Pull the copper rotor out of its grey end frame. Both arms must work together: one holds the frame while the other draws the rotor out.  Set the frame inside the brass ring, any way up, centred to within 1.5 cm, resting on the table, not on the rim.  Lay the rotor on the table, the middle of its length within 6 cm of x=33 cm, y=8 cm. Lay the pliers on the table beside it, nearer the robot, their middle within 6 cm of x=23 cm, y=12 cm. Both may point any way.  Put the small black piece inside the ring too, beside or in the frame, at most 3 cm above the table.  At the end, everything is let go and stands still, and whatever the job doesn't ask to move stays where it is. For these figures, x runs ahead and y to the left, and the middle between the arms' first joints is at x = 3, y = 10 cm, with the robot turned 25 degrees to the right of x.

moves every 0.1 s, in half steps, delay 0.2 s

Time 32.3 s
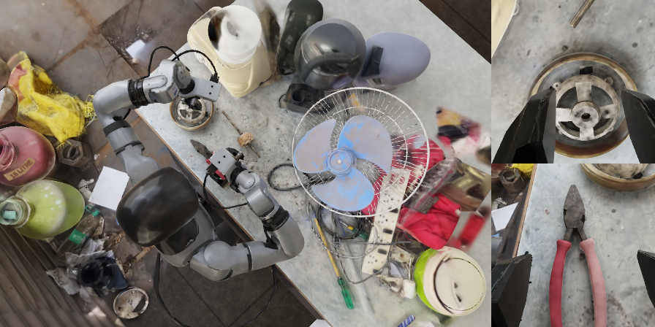C582 R473710283442565549565500576074e523686226 L464707326528596493475500403047e412666310

R498496499 L501494496
hold
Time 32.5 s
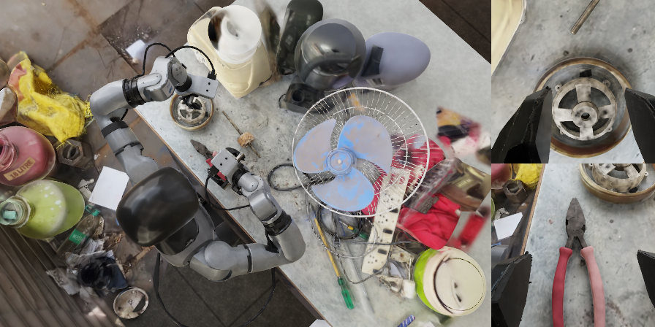C582 R473707282440562551564500577074e523686224 L464705326532594492474501403050e411665309

hold
hold
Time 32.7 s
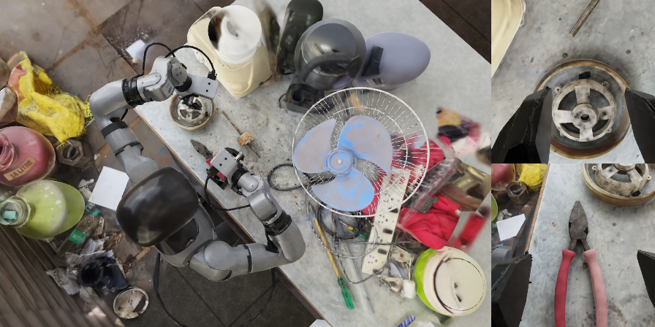C582 R472707282439561550563500577074e523686224 L464704326532594492474501404050e411665309

hold
hold
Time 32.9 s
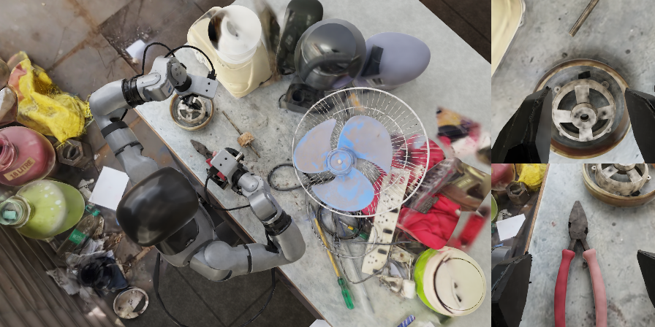C582 R473707282439561550564500577074e523686224 L464704326533594491474500403050e411665309

hold
hold
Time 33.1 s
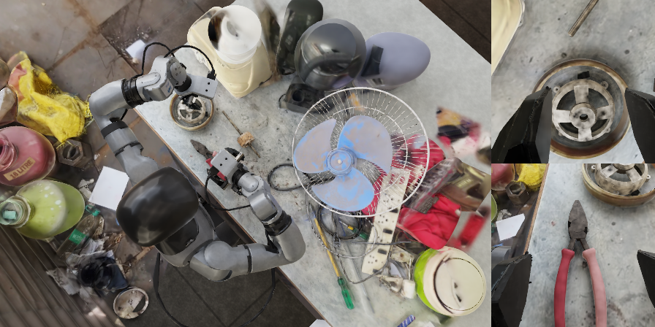C582 R473707282439561550564500577074e523686224 L464704325533594491474500403050e411665309

hold
hold
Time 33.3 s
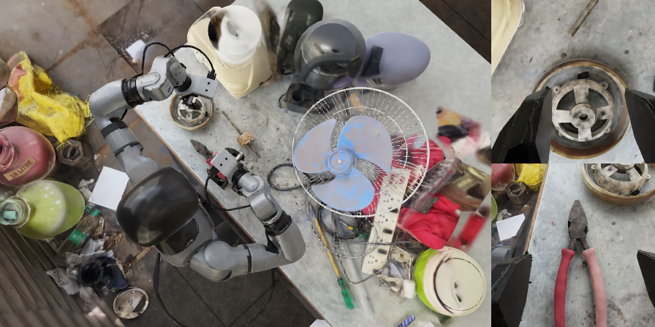C582 R473707282439561550564500577074e523686224 L464704325533594491474500403050e411665309

hold
hold
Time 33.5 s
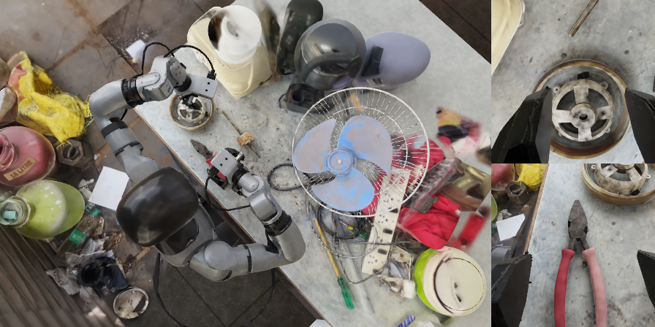C582 R473707282439561550564500577074e523686224 L464704325533594491474500403050e411665309

hold
hold
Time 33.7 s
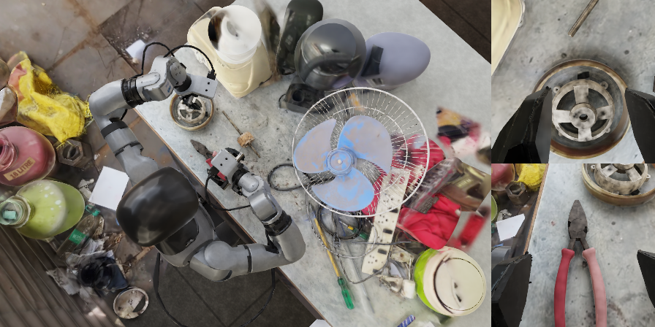C582 R473707282439561550564501577074e523686224 L464704325533594491474500403050e411665309

hold
hold
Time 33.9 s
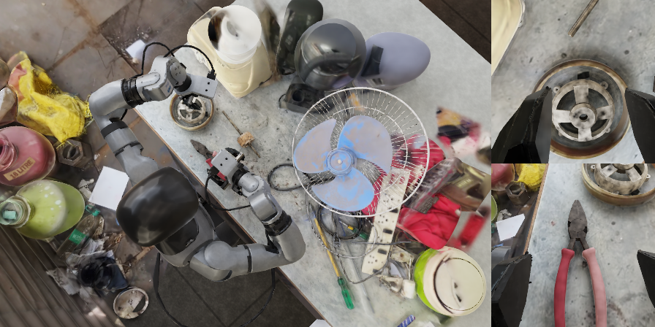C582 R473707282439561550564501577074e523686224 L464704325533594491474500403050e411665309

hold
hold
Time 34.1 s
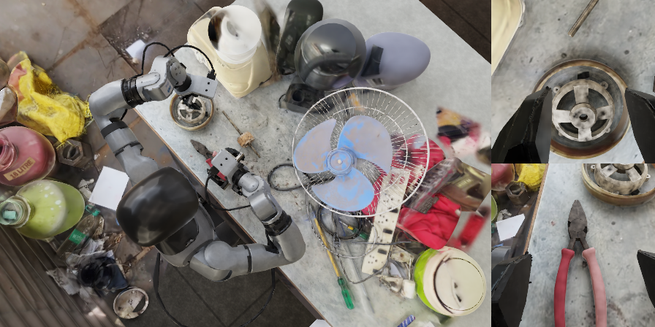C582 R473707282439561550564501577074e523686224 L464704325533594491474500403050e411665309

done
